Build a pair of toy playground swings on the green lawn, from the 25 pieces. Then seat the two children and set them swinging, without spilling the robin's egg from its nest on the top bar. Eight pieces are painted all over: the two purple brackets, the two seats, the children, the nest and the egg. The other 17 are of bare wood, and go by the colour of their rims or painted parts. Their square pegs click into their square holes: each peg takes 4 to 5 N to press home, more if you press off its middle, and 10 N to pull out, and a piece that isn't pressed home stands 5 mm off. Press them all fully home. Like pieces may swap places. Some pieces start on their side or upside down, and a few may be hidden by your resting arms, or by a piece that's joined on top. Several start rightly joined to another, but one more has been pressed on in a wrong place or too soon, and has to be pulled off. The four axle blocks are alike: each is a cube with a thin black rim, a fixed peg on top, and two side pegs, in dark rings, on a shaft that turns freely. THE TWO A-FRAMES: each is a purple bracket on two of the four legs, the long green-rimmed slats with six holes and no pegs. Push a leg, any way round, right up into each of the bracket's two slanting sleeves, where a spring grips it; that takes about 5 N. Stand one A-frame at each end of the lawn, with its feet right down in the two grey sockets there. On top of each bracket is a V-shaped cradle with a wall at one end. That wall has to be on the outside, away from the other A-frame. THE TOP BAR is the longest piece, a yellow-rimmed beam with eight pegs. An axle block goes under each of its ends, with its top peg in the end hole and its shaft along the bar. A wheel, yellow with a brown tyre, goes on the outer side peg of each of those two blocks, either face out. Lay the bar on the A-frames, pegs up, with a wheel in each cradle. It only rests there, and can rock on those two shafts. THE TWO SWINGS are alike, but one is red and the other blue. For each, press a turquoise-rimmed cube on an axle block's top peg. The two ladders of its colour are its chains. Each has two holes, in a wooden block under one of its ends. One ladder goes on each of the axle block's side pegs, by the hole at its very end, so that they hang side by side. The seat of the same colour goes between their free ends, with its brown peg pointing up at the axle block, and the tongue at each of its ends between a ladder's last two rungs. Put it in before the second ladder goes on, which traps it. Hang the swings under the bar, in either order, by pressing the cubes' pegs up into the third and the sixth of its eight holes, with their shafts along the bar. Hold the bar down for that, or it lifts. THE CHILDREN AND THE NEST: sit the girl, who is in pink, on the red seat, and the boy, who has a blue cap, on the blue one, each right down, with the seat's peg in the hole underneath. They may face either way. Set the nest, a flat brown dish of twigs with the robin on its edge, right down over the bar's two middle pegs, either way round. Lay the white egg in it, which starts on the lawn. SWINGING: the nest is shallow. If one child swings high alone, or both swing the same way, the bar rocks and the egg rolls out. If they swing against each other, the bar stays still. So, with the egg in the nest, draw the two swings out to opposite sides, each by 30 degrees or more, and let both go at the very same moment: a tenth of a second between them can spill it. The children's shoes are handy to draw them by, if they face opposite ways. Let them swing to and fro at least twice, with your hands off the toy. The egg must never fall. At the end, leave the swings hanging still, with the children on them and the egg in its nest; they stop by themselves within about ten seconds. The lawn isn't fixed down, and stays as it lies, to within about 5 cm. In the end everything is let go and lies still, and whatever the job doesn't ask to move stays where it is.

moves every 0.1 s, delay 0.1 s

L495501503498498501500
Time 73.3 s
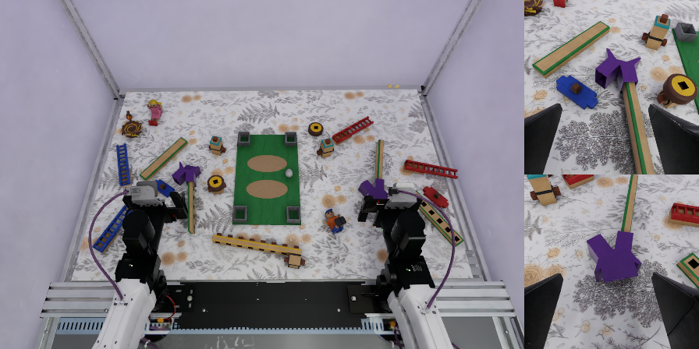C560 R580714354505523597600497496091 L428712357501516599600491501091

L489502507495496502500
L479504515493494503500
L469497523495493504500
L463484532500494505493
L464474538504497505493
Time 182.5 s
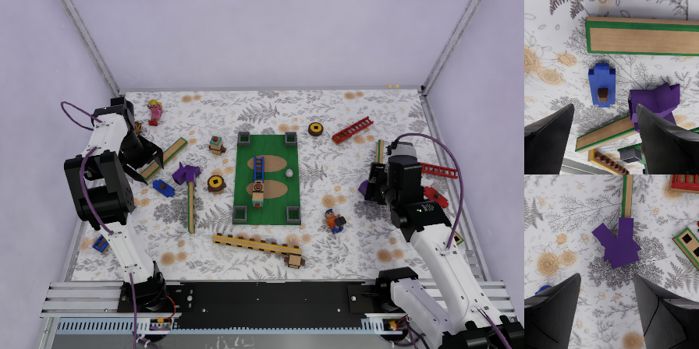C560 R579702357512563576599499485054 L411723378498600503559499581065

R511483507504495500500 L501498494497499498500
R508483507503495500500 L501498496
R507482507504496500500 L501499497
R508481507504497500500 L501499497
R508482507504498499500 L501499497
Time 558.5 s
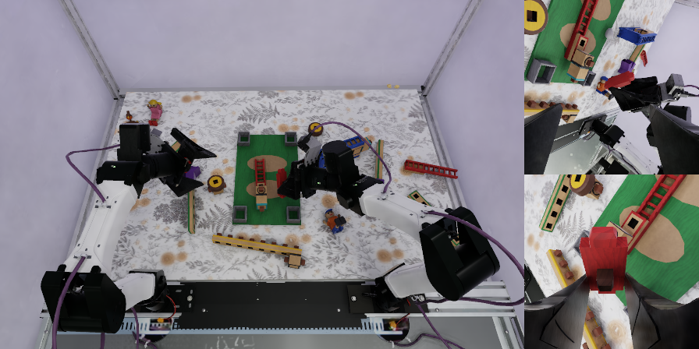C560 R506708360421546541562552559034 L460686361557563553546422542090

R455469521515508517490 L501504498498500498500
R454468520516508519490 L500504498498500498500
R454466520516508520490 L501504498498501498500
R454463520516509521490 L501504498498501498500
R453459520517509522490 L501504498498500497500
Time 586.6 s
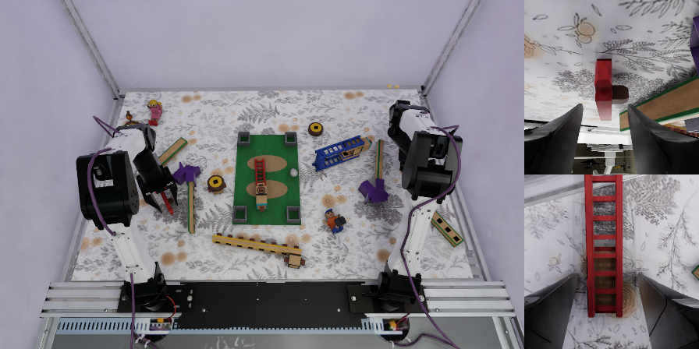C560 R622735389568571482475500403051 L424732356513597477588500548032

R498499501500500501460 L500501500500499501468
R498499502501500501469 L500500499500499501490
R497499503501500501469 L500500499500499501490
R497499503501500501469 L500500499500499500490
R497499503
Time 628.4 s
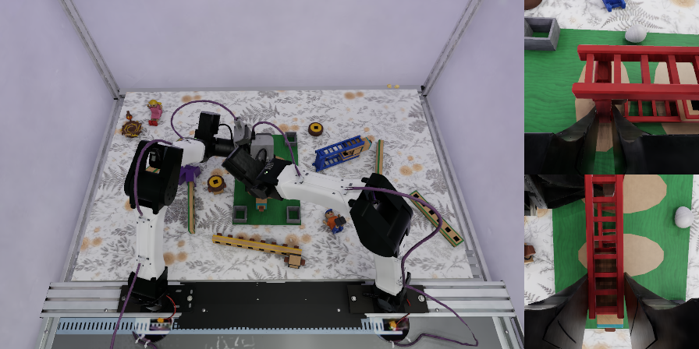C560 R496715370500571570600500500032 L494729395596529502502500400011

R504500503 L499501499500498504490
R505500503501499500490 L499501499500498504490
R506501503 L499501499500498504490
R506501501 L499501499500498504490
R507502499 L499501499500498504490
R508502498 L499501499500498504490
R508502498 L499501499500498504490
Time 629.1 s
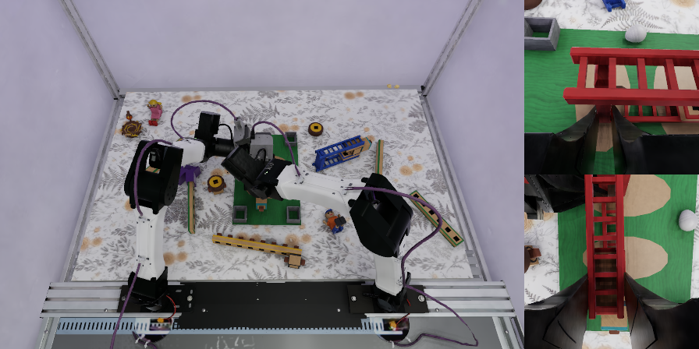C560 R494715371498570572600502500032 L494729395596529502502500400011

R508503498 L499501499500498504490
R508503498 L499500499500498504490
R508503498 L499501499500498504490
R508503498 L499501499500498504490
R508503498 L499500499500498504490
R508501498 L499501499500498504490
R506500499 L499501499500498504490
R506500499 L499501499500498504490
R506499499 L499501499500498504490
R506499499 L499501499500498504490
R506499499 L499501499500498504490
R506499499 L499501499500498504490
R506499499 L499501499500498504490
R506499499 L499501499500498504490
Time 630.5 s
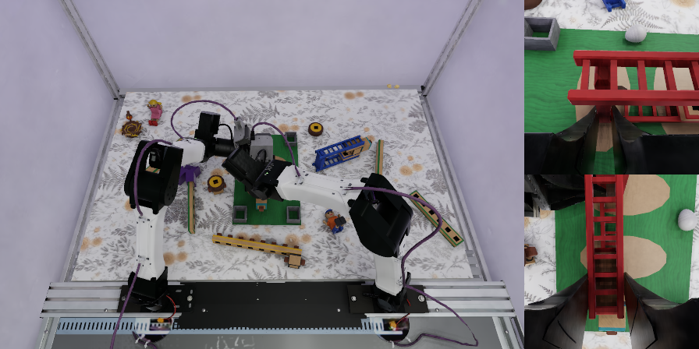C560 R495716371499570571600501501032 L494729395596529502502500400011

R505499499 L499501499500498504490
R504499499 L499501499500498504490
R503499500 L499501499500498504490
R503499500 L499501499500498504490
R502499499 L499500499500498504490
R502499499 L499501499500498504490
R503499499 L499501499500498504490
R503499500 L499500499500498503490
R502499499 L499501499500498504490
R502499500 L499500499500498504490
R502499500 L499501499500498504490
R502499500 L499501499500498504490
R502499500 L499501499500498503490
R502499500 L499501499500498503490
R502499499 L499501499500498504490
R501499499 L499501499500498504490
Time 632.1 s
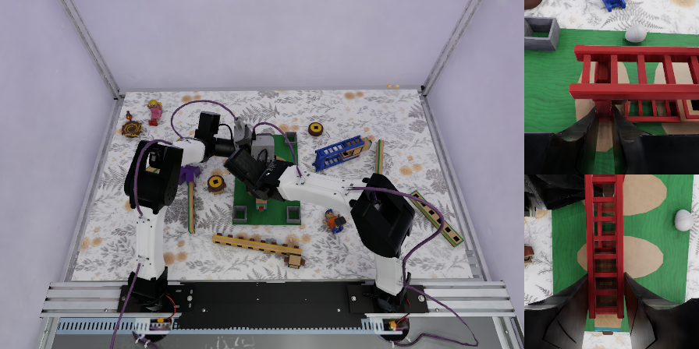C560 R496716371499570571600500501032 L494729395596529502502500400011

L499501499500498504490
L499501499500498503490
L499500499500498503490
L499500499500498503490
L499501499500498504490
L499501499500498504490
L499501499500498503490
L499501499500498503490
L499501499500498504490
L499501499500498504490
L499501499500498504490
L499501499500498503490
L499500499500498503490
L499500499500498503490
L499501499500498504490
R499499500500501502490 L499501499500498504490
R499499500500502503490 L499501499500498503490
R499499500500502503490 L499501499500498504490
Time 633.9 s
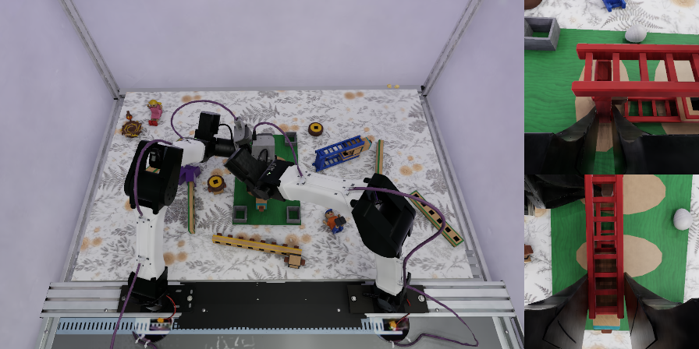C560 R496715370499571571600500501032 L494729395596529502502500400011

R499499501500502503490 L499501499500498503490
R499500501500502502490 L499500499500498503490
R499500501500502502490 L499501499500498503490
L499501499500498504490
L499501499500498504490
L499501499500498503490
L499501499500498503490
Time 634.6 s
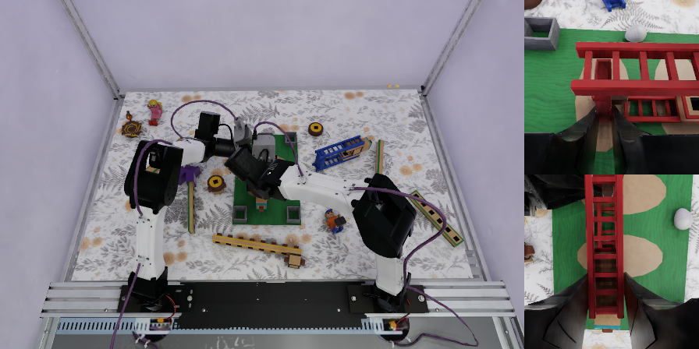C560 R496715370499571571600501501032 L494729395596529502502500400011

L499501499500498503490
L499501499500498504490
L499501499500498504490
L499501499500498504490
L499501499500498503490
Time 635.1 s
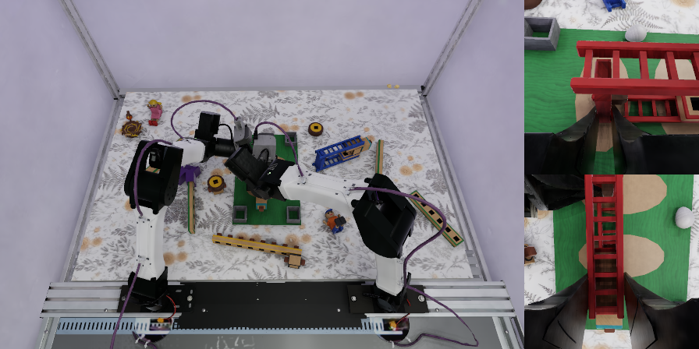C560 R496715370499571571600502499032 L494729395596529502502500400011

R500502500 L499500499500498503490
R501503500 L499500499500498503490
R501505500 L499501499500498504490
R501506500499500499490 L499501499500498504490
R501507500 L499500499500498503490
R500508500 L499501499500498503490
R500510500499500498490 L499501499500498503490
R500512499 L499501499500498504490
R500512499 L499501499500498504490
R500512499 L499501499500498503490
R500510499 L499500499500498503490
R500508499 L499501499500498503490
R500507500 L499501499500498504490
R500508499 L499501499500498504490
R500508499 L499501499500498503490
R500508499 L499500499500498503490
R500508500 L499501499500498503490
R500508500 L499501499500498504490
R500507500 L499501499500498504490
R500506500 L499501499500498503490
R500505500 L499501499500498503490
R500506500 L499501499500498503490
R500506500 L499501499500498504490
R500506500 L499501499500498504490
R500505500 L499501499500498503490
R500505500 L499500499500498503490
R500505500 L499500499500498503490
R500505500 L499501499500498504490
R496505498499499500490 L499501499500498504490
R493504497499498502490 L499501499500498503490
R495509492497497500490 L499501499500498503490
R498514487495497498490 L499500499500498503490
R507515491495498495490 L499501499500498504490
R516516496496501492490 L499501499500498504490
R514513500498502494490 L499501499500498503490
R510510503499502496490 L499501499500498503490
R503508501500500499490 L499501499500498503490
R495506499500499501490 L499501499500498504490
R494508495498498501490 L499501499500498504490
R494511491497497500490 L499501499500498504490
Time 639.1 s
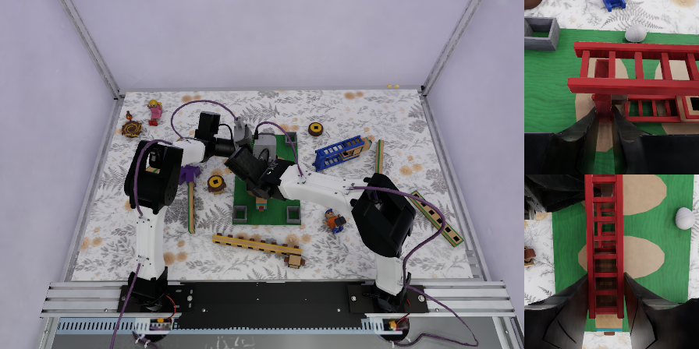C560 R496716371499571571600503499032 L494729395596529502502500400011

R500513491496498497490 L499501499500498503490
R507515492495499495490 L499500499500498503490
R511514496496500495490 L499500499500498503490
R512513497497501494490 L499501499500498503490
R508511498498500496490 L499501499500498503490
R505509499499500497490 L499501499500498504490
R501509497498499498490 L499501499500498504490
R498509495498499499490 L499501499500498503490
R497509494 L499501499500498503490
R499511493497498498490 L499500499500498503490
R500512492497498498490 L499501499500498504490
R503512495497499497490 L499501499500498504490
R505511497497500497490 L499501499500498503490
R506511497497500497490 L499501499500498503490
R504510497498500497490 L499501499500498503490
R503508497498500498490 L499501499500498503490
R503508497 L499501499500498504490
R503508497 L499501498500498504490
R503508497 L499501499500498503490
R503508497 L499501499500498503490
R503508497 L499501499500498503490
R503508497 L499501499500498504490
R503508497 L499501499500498504490
R503508497 L499501499500498503490
R501501499499500499490 L499501499500498503490
R500494501500500500490 L499501499500498503490
R499493498500500498490 L499501499500498504490
R497493496499500495490 L499501499500498504490
R497493496500500495490 L499501499500498503490
R498495498500500496490 L499500499500498503490
R499497499 L499501499500498503490
R498497499 L499501499500498503490
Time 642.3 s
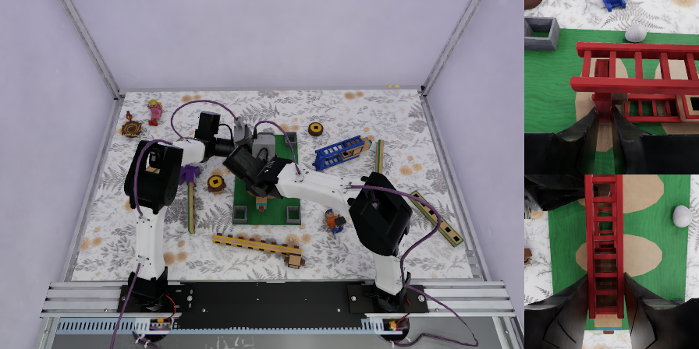C560 R497716371502572569600500498032 L494729395596529502502500400011

R498496499 L499501499500498503490
R498496499 L499501499500498504490
R498496499 L499501498500498504490
R498496499 L499501499500498504490
R498496499 L499501499500498503490
R499496499 L499501499500498503490
R498497499 L499501499500498503490
R499497499 L499501499500498503490
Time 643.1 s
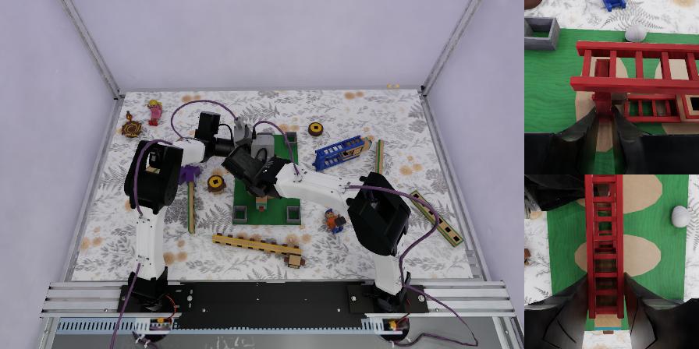C560 R497716371503572570600498498032 L494729395596529502502500400011

R499497499 L499501499500498503490
R499497499 L499501498500498504490
R498497499 L499501498500498504490
R498497499 L499501498500498504490
R499497500 L499501499500498503490
R498497500 L499501499500498503490
R499496501 L499501499500498503490
R499496501 L499501499500498503490
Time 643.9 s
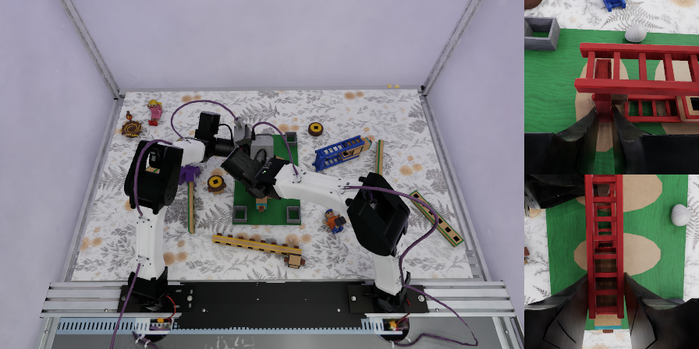C560 R497716370503572570600497498032 L494729395596529502502500400011

R499496501 L499501499500498504490
R499496501 L499501498500498504490
R499496501 L499501499500498504490
R499496501 L499501499500498503490
R499496501 L499501499500498503490
R499496501 L499500499500498503490
R499496501 L499501499500498503490
R499496501 L499501499500498503490
R499496501 L499501499500498503490
R499496501 L499501498500498504490
R499496501 L499501498499498504490
R499496501 L499501499500498504490
R499497501 L499501499500498503490
R499497501 L499500499500498503490
R498497501 L499501499500498503490
R498497502 L499501499500498503490
R497497503 L499501499500498503490
R497498503 L499501499500498503490
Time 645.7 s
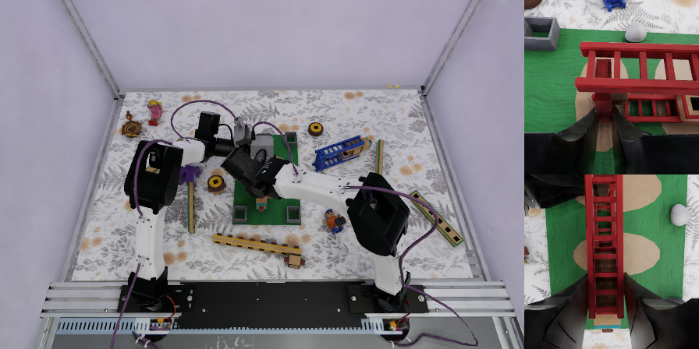C560 R497716370504572570600497498032 L494729395596529502502500400011

R497498503 L499501498500498504490
R497499502 L499501498499498504490
R497499502 L499501499500498504490
R497499503 L499501499500498503490
R497499503 L499501499500498503490
R497499503 L499500499500498503490
R497499503 L499501499500498503490
R496499503 L499501499500498503490
R496499502 L499501499500498503490
R496499502 L499501498500498503490
R496499502 L499501498499498504490
R497499502 L499501498499498504490
R497499502 L499501498500498503490
R497499502 L499501499500498503490
R497499502 L499501499500498503490
R497499502 L499501499500498503490
R497499502 L499501498500498504490
R497499502 L498501498500498504490
R497499502 L499501498500498503490
R498499501 L499500499500498503490
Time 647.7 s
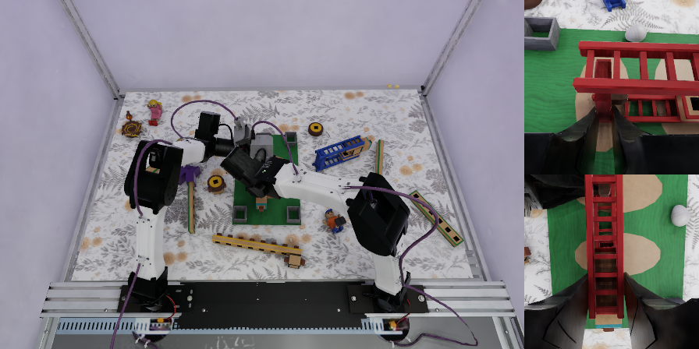C560 R496715370503572570600498498032 L494729395596529502502500400011

L499501499500498503490
L499501498500498503490
L499501499500498503490
L499501498499498504490
L498501498499498504490
L499501499500498503490
L499501499500498503490
L499501499500498503490
L499501499500498503490
L499501499500498503490
L499501499500498503490
L498501498499498504490
L499501498499498504490
L499501499500498503490
L499501499500498503490
L499500499500498503490
L499501499500498503490
L499501499500498503490
L499501499500498503490
L499501498500498503490
L499501498499498504490
L499501498499498504490
L498501498500498503490
R501501500 L499501499500498503490
R502501499 L499501499500498503490
R502501499 L499501499500498503490
R502501499 L499501499500498503490
R503501499 L499501498500498503490
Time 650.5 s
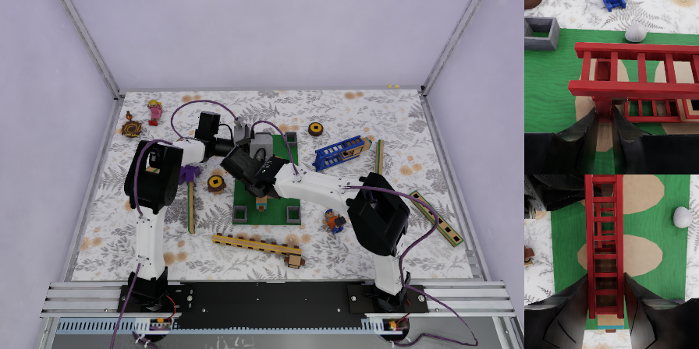C560 R496715371502571570600498498032 L494729395596529502502500400011

R503501498 L498501498499498504490
R503501498 L498501498499498504490
R503501498 L499501498500498503490
R503501498 L499500499500498503490
R503501498 L499501499500498503490
R503501498 L499501499500498503490
R503501498 L499501499500498503490
R503501498 L499501498500498503490
R502501498 L499501498499498504490
R502501498 L499501498499498504490
R502501498 L498501499500498503490
R503501498 L499501499500498503490
R503501498 L499501499500498503490
R503502498 L499501499500498503490
R503501498 L499501499500498503490
R502501498 L499501498500498503490
R502501498 L498501498499498504490
R502501498 L498501498499498504490
R502501499 L499501498500498503490
R502500499 L499501499500498503490
R502501499 L499501499500498503490
R502501498 L499501499500498503490
R502500498 L499501498500498503490
R502500498 L499501498500498503490
R502500499 L498501498499498504490
R503500499 L498501498499498504490
R503501499 L499501499500498503490
R502501498 L499500499500498503490
R502501498 L499501499500498503490
R502501498 L499501499500498503490
R503501499 L499501499500498503490
R502501498 L499501499500498503490
R503501499501498501490 L499501498500498503490
R504501500502497502490 L499501498499498504490
R504500500502497502490 L498501498499498504490
R503499499 L499501498500498503490
R502499500 L499501499500498503490
R503499500 L499501499500498503490
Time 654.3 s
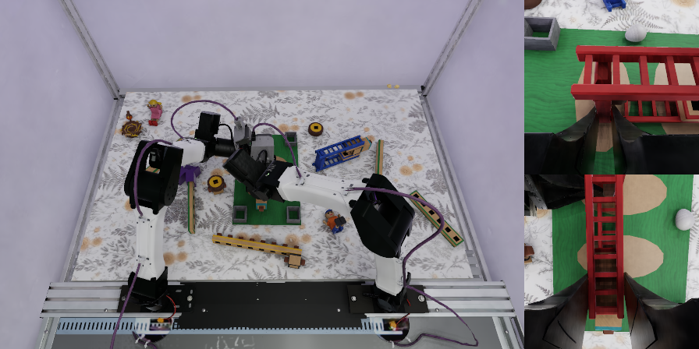C560 R496716370499570572600500501032 L494729395596529502502500400011

R503499500 L499501498500498503490
R503499500 L499501498500498503490
R503499500 L499501498499498503490
R503499500 L499501498499498504490
R503499500 L498501498499498504490
R503499500 L499501499500498503490
R503499500 L499500499500498503490
R503499500 L499501499500498503490
R503499500 L499501499500498503490
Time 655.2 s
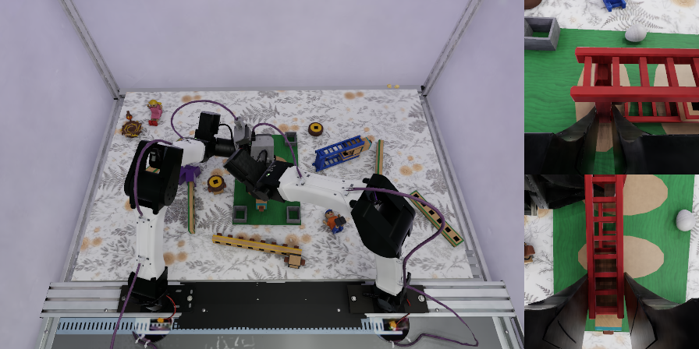C560 R496716370499570571600500502032 L494729395596529502502500400011

R502499500 L499501499500498503490
L499501498500498503490
L498501498500498503490
L499501498499498503490
L498501498499498504490
L498501498499498503490
R500499500499502501490 L499501499500498503490
R499498501498503503490 L499500499500498503490
R499498501498503503490 L499501499500498503490
R499498501498503502490 L499501499500498503490
R498497500499502502490 L499501499500498503490
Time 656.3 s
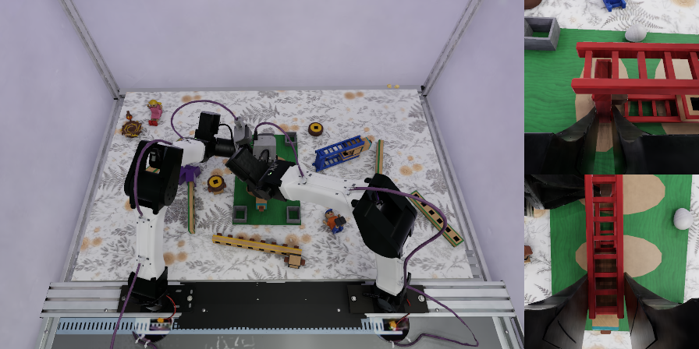C560 R497716370499571571600501501032 L494729395596529502502500400011

R497497500 L499501498500498503490
R497497500 L498501498499498503490
R497497500 L499501498499498503490
R497497500 L499501498499498503490
R497497500 L499501498500498503490
R497497500 L498501498500498503490
R497497501 L499501498499498503490
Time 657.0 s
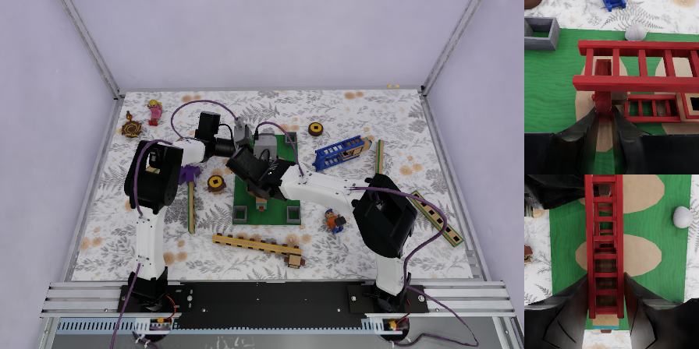C560 R497715370499571570600502499032 L494729395596529502502500400011

R498499501 L499501498499498503490
L499501498499498503490
L498501498500498503490
L498501498500498503490
L499501498499498503490
L498501498499498503490
L499501498499498503490
L499501498500498503490
L499501498500498503490
L498501498500498503490
L498501498499498503490
L499501498499498503490
L499501498499498503490
L498501498500498503490
R500503501 L498501498500498503490
R501504501 L499501498500498503490
R501506501499500499490 L499501498499498503490
R501508501 L498501498499498503490
R501509500 L498501498499498503490
R500510500499500498490 L499501498500498503490
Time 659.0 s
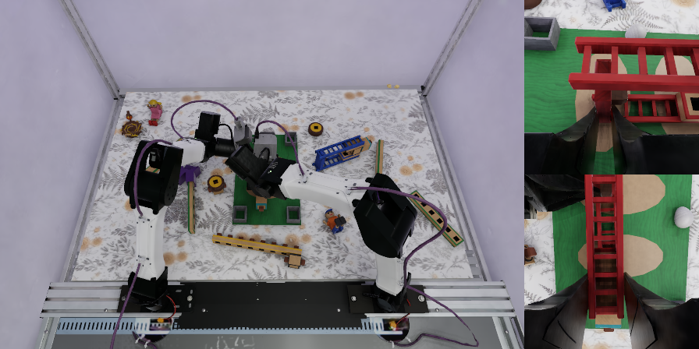C560 R497715370499571570600503499032 L494729395596529502502500400011

R501512500 L499501499500498503490
R501513500498500497490 L499501499500498503490
R501511500 L499501498499498503490
R501510500 L499501498499498503490
R501508500 L498501498499498503490
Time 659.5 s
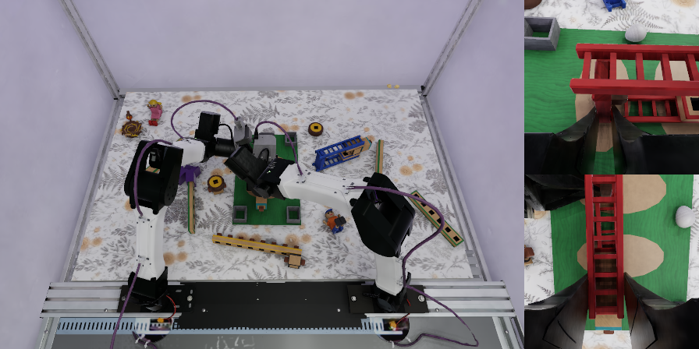C560 R496716371499572570600502499032 L494729395596529502502500400011

R501506499499500499490 L498501498499498503490
R501506499 L499501498500498503490
R502506499 L499501499500498503490
R502506499 L499501499500498503490
R502506499 L498501498499498503490
R502506499 L498501498499498503490
R502506499 L499501498499498503490
R502506499 L499501499500498503490
R502506499 L498501499500498503490
R502506499 L499501498500498503490
R501506498 L499501498499498503490
R501505498 L498501498499498503490
R501505498 L499501498499498503490
R501505498 L499501498500498503490
R501505498 L499501499500498503490
R501505498 L498501498499498503490
R501505498 L498501498499498503490
R501505498 L498501498499498503490
R501505498 L499501499500498503490
R501505499 L499501499500498503490
R501499500 L499501499500498503490
R501494501500500500490 L499501498499498503490
R499493498501500498490 L498501498499498503490
R498493496501499496490 L498501498499498503490
R497493495501499496490 L498501498500498503490
R499495497501500496490 L499501499500498503490
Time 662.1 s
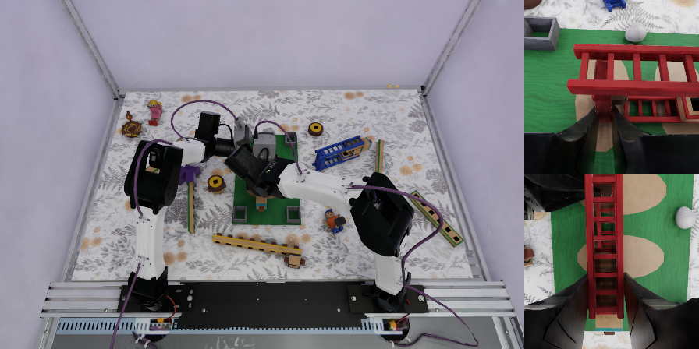C560 R496716371500572570600501499032 L494729395596529502502500400011

R500497497501500497490 L499501499500498503490
R500497497 L498501498499498503490
R500497497 L498501498499498503490
R500497497 L498501498499498503490
R500497497 L499501498500498503490
R500497497 L499501499500498503490
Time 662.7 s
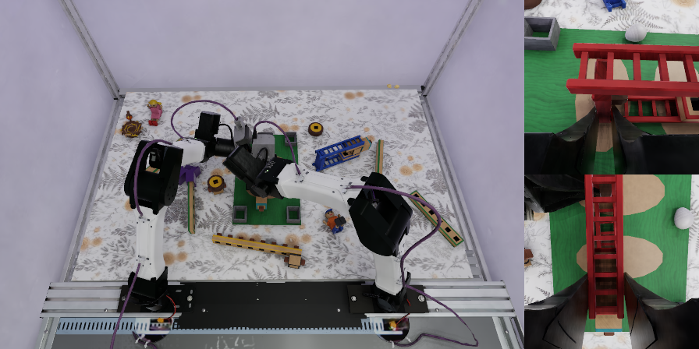C560 R496716371501571570600500498032 L494729395596529502502500400011

R500497497 L499501499500498503490
R500497498 L498501498499498503490
R500498498 L498501498499498503490
R500498500 L499501498499498503490
R499495501 L499501498500498503490
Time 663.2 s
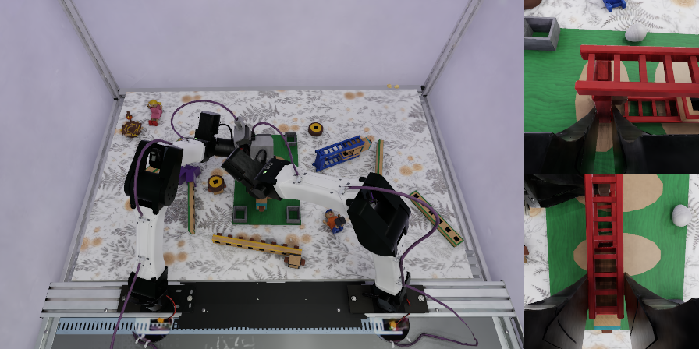C560 R497717370503572570600497499032 L494729395596529502502500400011

R499493501 L499501499500498503490
R499493501 L499501498500498503490
R498493501 L498501498499498503490
R499493501 L498501498499498503490
R499493501 L499501498499498503490
R499493501 L499501498500498503490
R499493501 L499501499500498503490
R499493501 L498501498500498503490
R499493501 L498501498499498503490
R499493501 L499501498499498503490
R499493501 L498501498499498503490
R499493501 L499501498500498503490
R499493501 L499501498500498503490
R499494501 L499501498500498503490
R499494501 L498501498499498503490
R499494501 L498501498499498503490
R499494501 L498501498499498503490
R498494501 L498501499500498503490
R499494501 L499501499500498503490
R499494501 L499501499500498503490
R499494501 L499501498500498503490
R499494501 L498501498499498503490
R499494501 L498501498499498503490
R499494501 L498501498499498503490
R499495501 L499501499500498503490
R499495501 L499501499500498503490
R499496501 L499501499500498503490
R499498501 L498501498499498503490
